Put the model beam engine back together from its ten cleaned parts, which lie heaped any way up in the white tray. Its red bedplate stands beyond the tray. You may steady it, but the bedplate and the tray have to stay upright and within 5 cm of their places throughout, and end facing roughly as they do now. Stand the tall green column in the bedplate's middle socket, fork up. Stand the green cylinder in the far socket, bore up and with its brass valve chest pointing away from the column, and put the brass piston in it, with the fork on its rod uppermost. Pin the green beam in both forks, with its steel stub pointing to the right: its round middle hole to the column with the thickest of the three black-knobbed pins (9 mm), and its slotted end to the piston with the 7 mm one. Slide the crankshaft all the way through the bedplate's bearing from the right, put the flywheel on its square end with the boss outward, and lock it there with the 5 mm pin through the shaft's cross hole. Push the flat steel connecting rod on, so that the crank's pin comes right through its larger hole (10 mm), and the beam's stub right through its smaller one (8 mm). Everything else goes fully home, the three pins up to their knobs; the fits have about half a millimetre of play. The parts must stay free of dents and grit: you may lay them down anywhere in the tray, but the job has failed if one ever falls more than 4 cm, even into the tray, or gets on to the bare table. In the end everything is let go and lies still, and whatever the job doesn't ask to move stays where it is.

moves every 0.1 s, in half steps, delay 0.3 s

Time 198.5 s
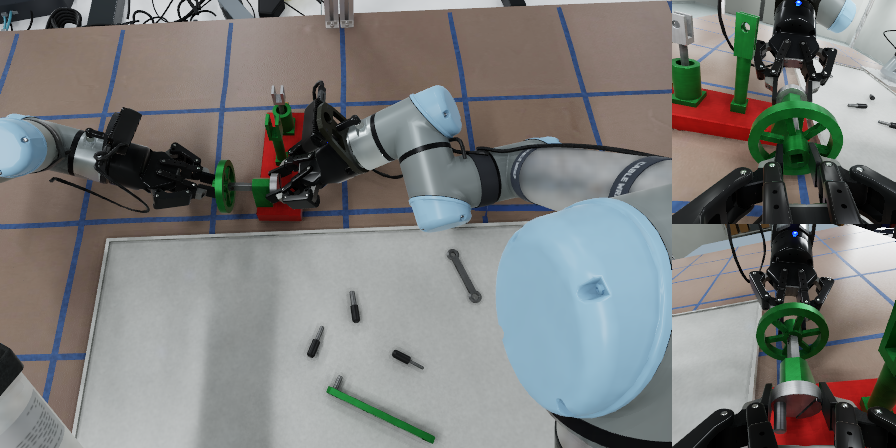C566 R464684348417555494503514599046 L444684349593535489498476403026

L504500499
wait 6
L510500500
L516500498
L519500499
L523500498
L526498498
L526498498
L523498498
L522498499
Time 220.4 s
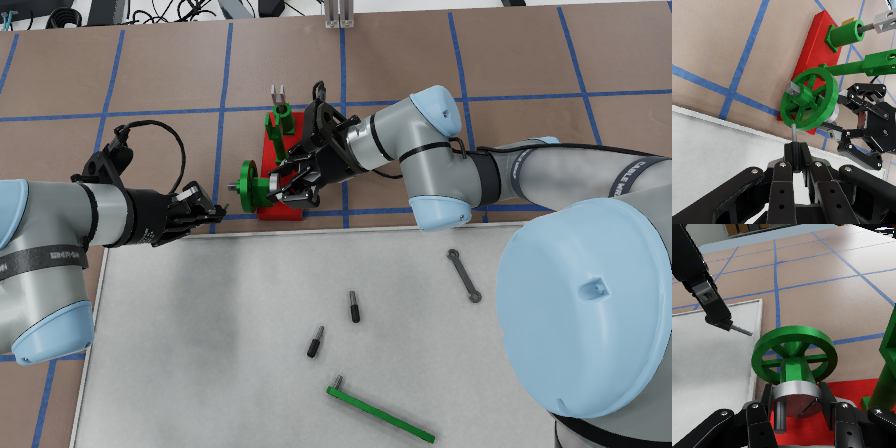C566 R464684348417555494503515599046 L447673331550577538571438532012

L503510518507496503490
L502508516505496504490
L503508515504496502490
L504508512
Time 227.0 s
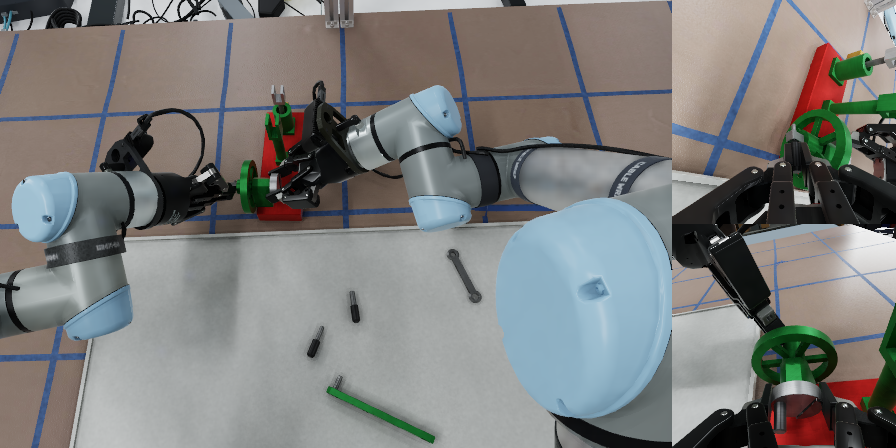C566 R464684348417555494503515599046 L448681345544576548572438532012

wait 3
L500500500500500500514
L500500500500500500514
L500500500500500500514
L500500500500500500514
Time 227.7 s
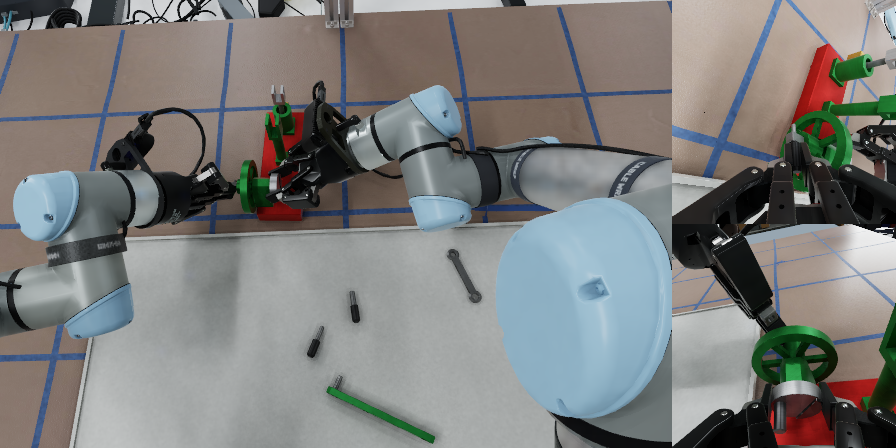C566 R464684348417556494503515599046 L448682346544576548572438532012

L500500500500500500508
hold
hold
hold
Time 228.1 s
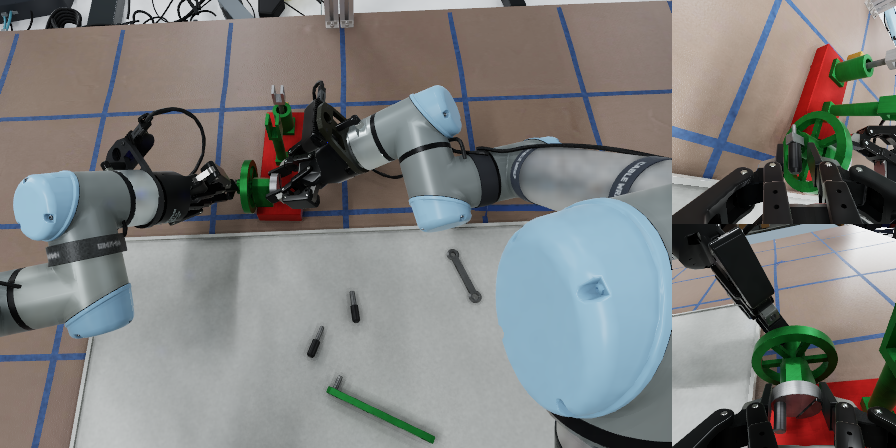C566 R464684348417556494503515599046 L448682346544576548572438532025

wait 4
L496494495
L493488490
L486468483
L478452476
L475426472
L473406470
L481422477
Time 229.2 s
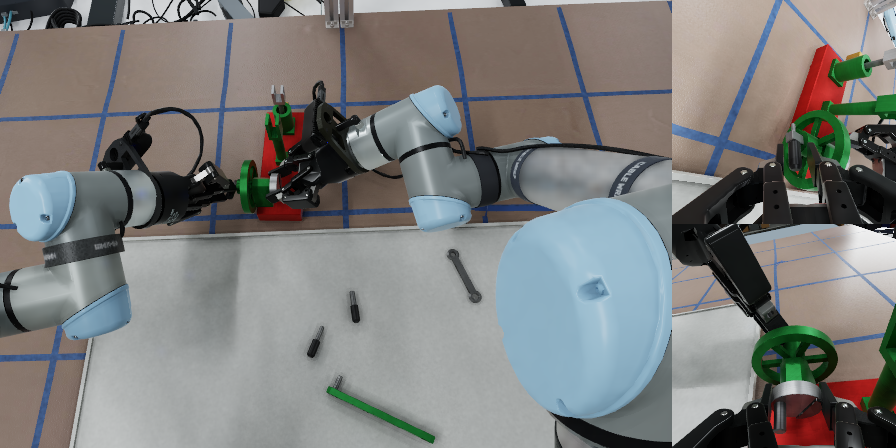C566 R464684348417555494503515599046 L447679345544576548572438532025

L486444483
L493468490
L495484494
L498492497
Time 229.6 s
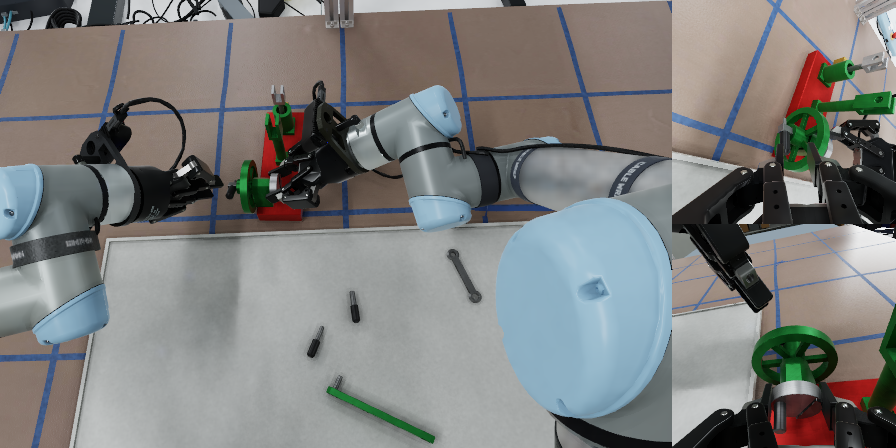C566 R464684348417555494503515599046 L444669341544576548572438532025

L499496498
hold
hold
hold
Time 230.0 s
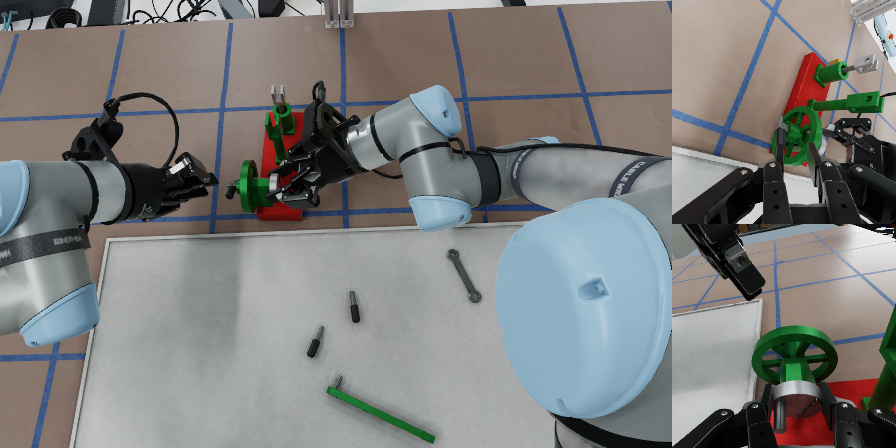C566 R464684348417555494503515599046 L443668341544576548572438532025

hold
hold
R497500500
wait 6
R500500500500500500514
R500500500500500500514
R501500502500500500514
R501500502500500500514
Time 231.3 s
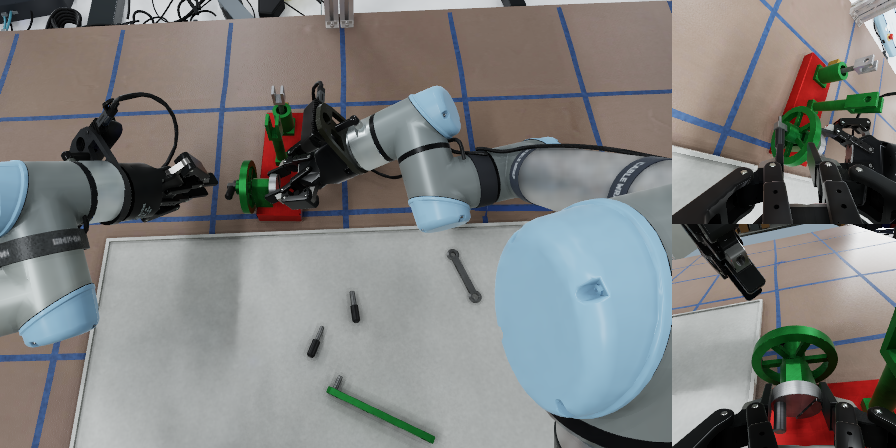C566 R463684348417555494503515599046 L443668341544576548572438532025

R501500502500500500514
hold
hold
hold
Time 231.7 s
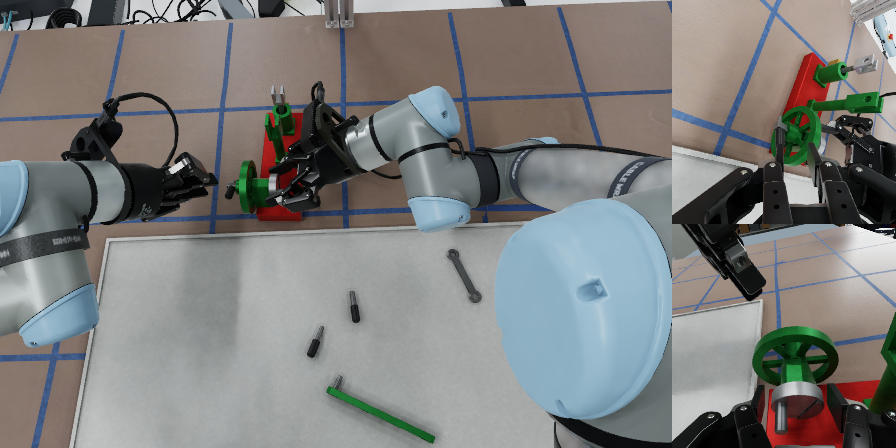C566 R463684347417555494503515599060 L443668341544576548572438532025

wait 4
R507496500
R513490501
R530472501
R542454500
R550428491499502496500
R553408481498502494500
R551394458498504487500
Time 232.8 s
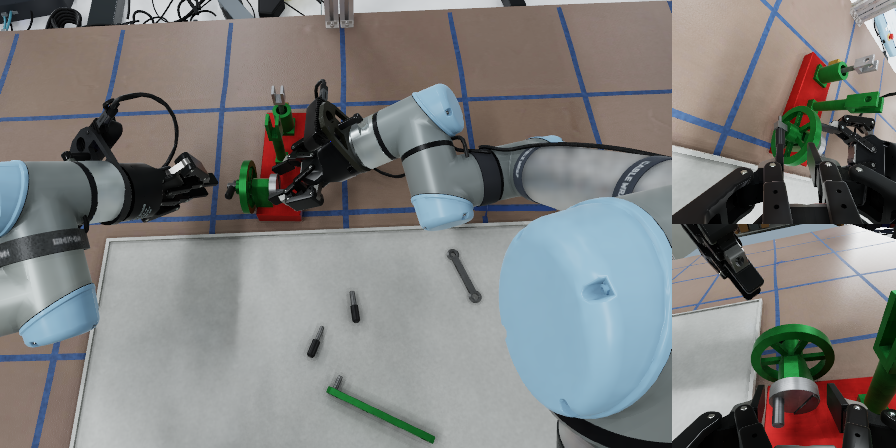C566 R467682348417556494503515599060 L443668341544576548572438532025

R552386438498506480500
R538412443497504482500
R527438456498504487500
R515464472500502493500
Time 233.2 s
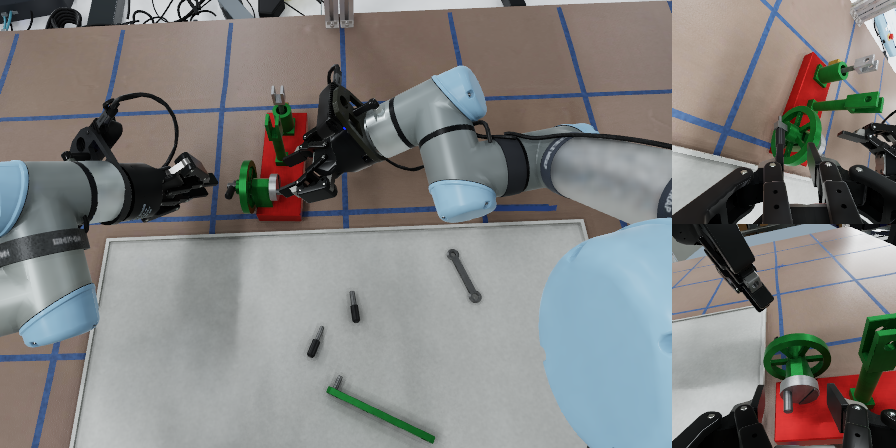C566 R472672346419559495505515599060 L443668341544576548572438532025

R507482483
R502490489
R500496493
R499498496
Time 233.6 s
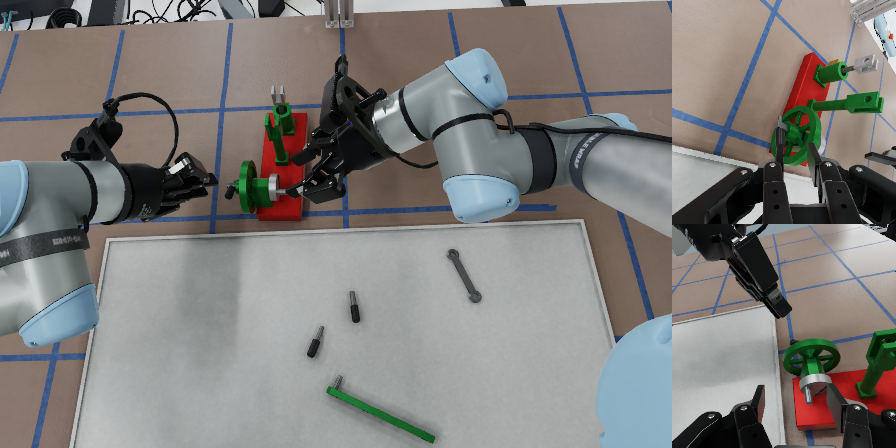C566 R475665341422563496507515599060 L443668341544576548572438532025

hold
hold
hold
R497504492498500497500
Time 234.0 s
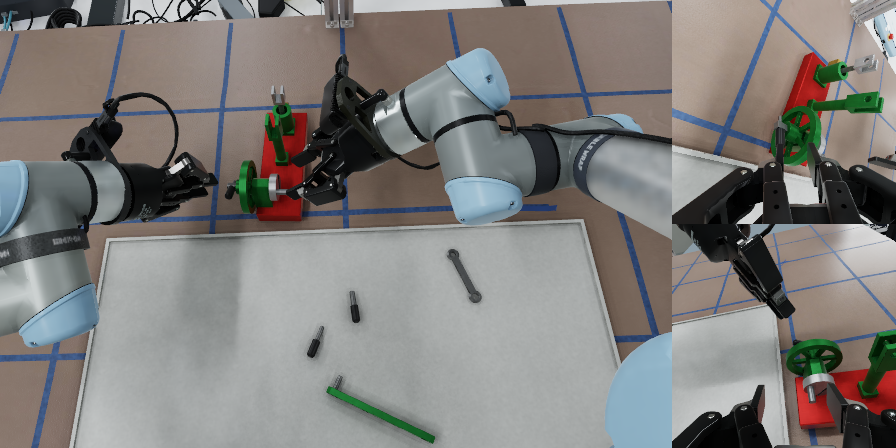C566 R475664340423563496507515599060 L443668341544576548572438532025

R494514465492502489500
R491528423485502476500
R491544371478506462500
R497558322474508447500
R513570279472510434500
R537576247474514423500
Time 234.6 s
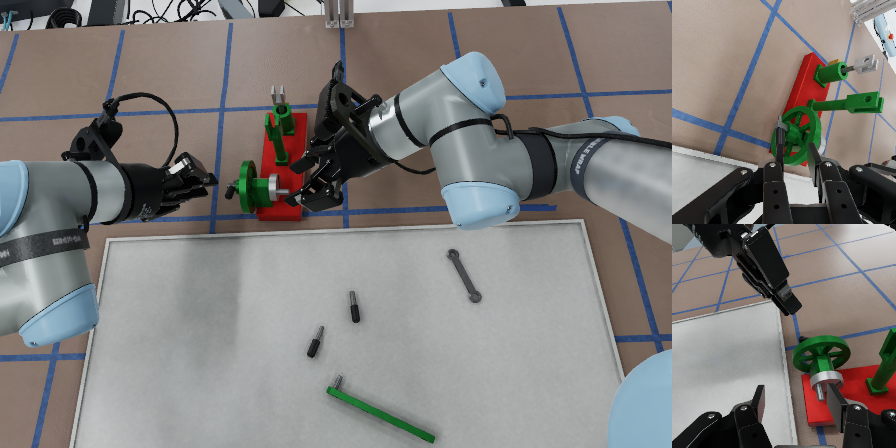C566 R474667332428569493510520598060 L443668341544576548572438532025

R537560298482512437500
R563558290485514432500
R586554288492514427500
R613552278497516421500
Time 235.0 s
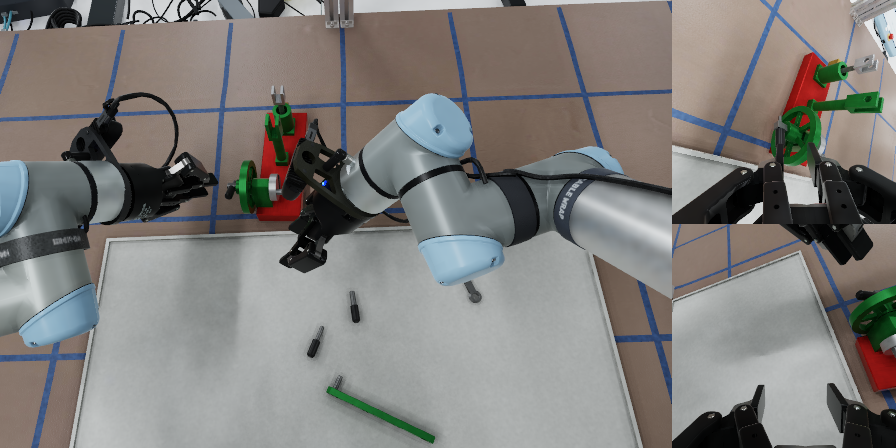C566 R476674307447584488519526595060 L443668341544576548572438532025

R597538327500512438500
R613532335507512438500
R618526353512512442500
R624520364515512442500
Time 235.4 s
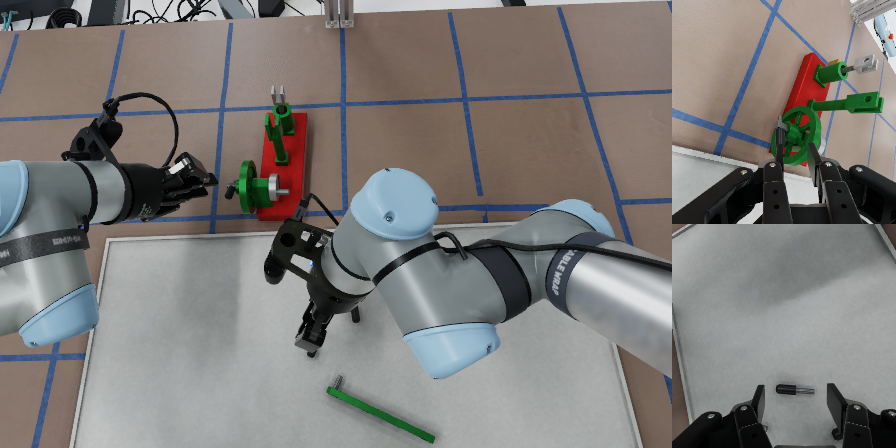C566 R486681282473595487532522592060 L443668341544576548572438532025

R615516383515510449500
R593510413514508461500
R562506446510504476500
R537502469507502485500
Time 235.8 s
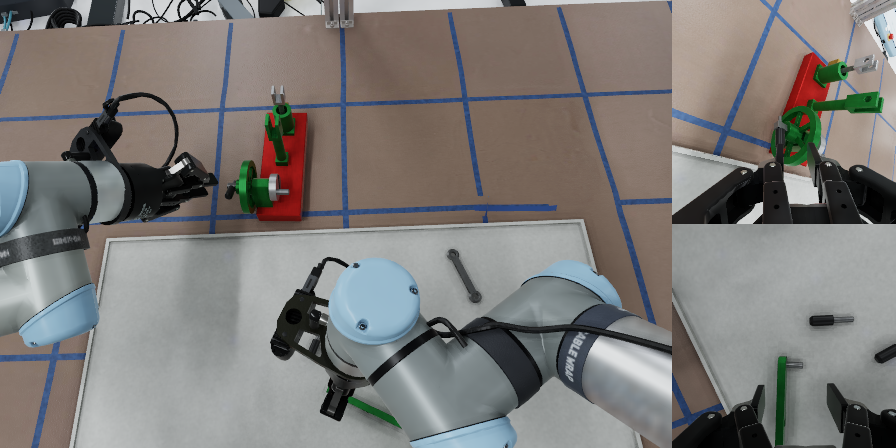C566 R499684265496600492540509591060 L443668341544576548572438532025

R519502486504502492500
R510500493
R505500496
hold
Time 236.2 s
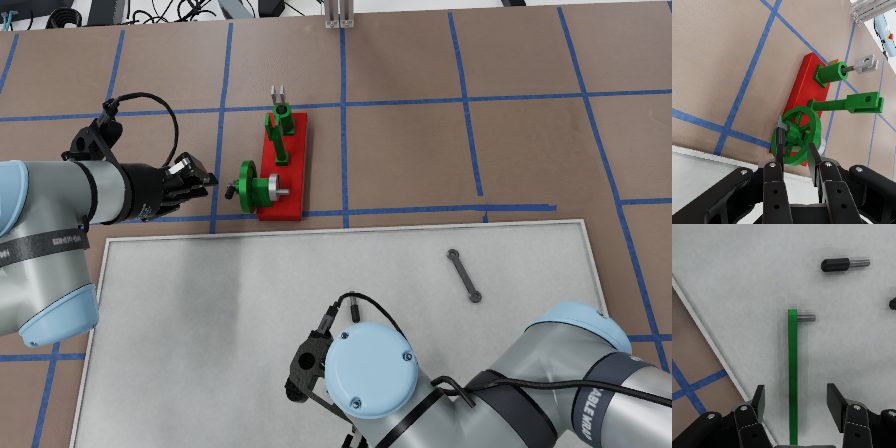C566 R507684258506600496542501591060 L443668341544576548572438532025

hold
hold
hold
hold
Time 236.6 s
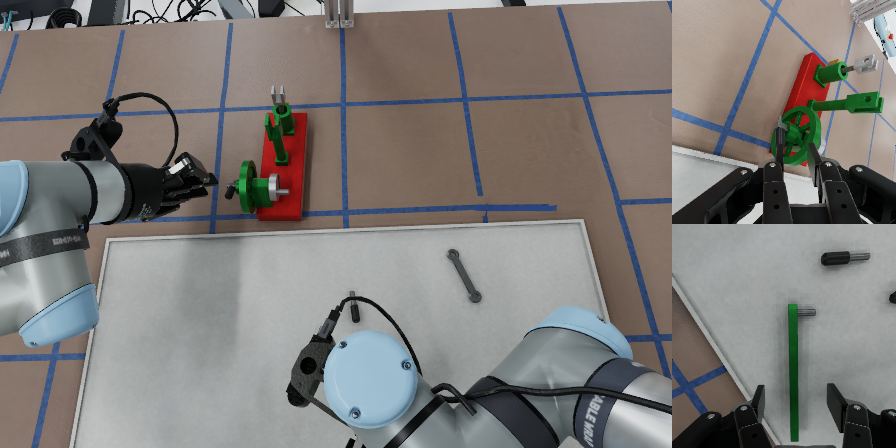C566 R507684258507600497543500590060 L443668341544576548572438532025

R500510500498498501465
R500518500498498501465
R500524500498498501465
R501528502
R501528502500500500477
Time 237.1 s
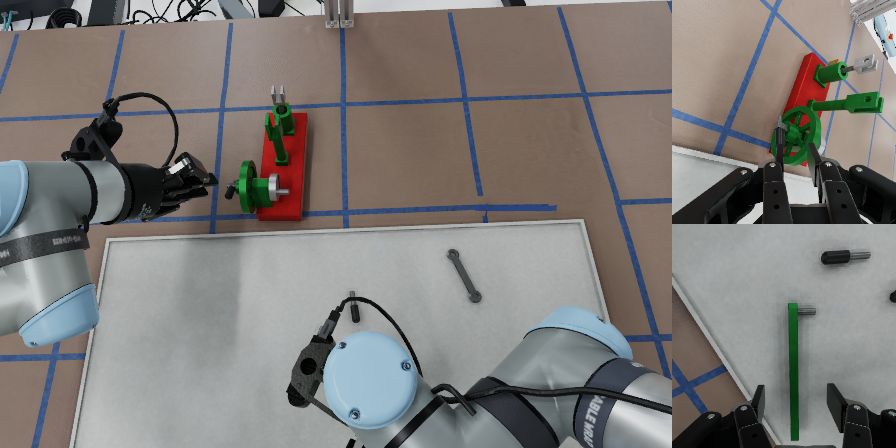C566 R507685258507600497543500590060 L443668341544576548572438532025

R503526500500500500492
R503524500
R503522500
R503520500
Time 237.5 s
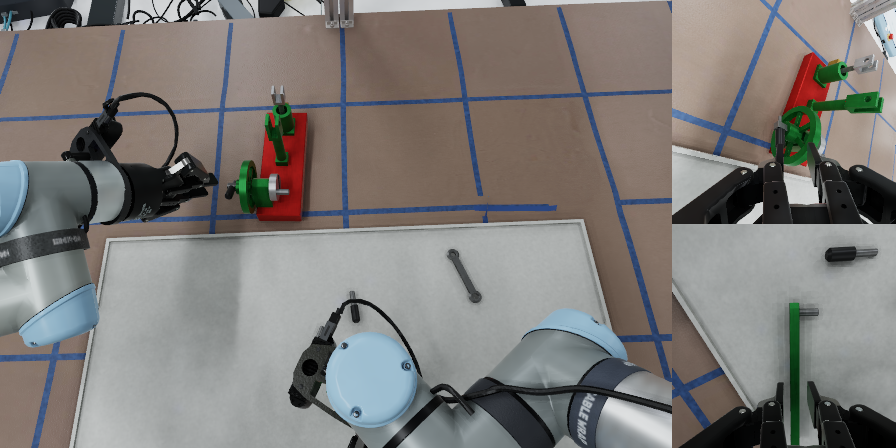C566 R507688258507600496542500591025 L443668341544576548572438532025

R500518500
R500516500
R500516500
R500514500
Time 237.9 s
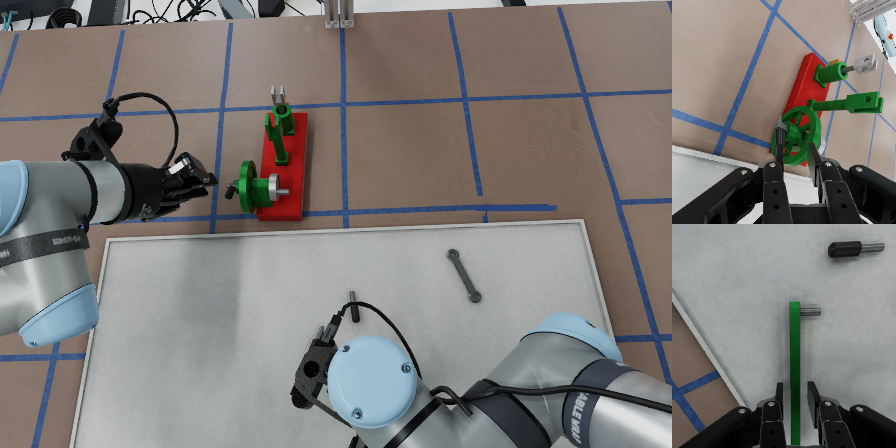C566 R508691258507600496542500591025 L443668341544576548572438532025

R501514502
R501512502
R501512502
R501510502
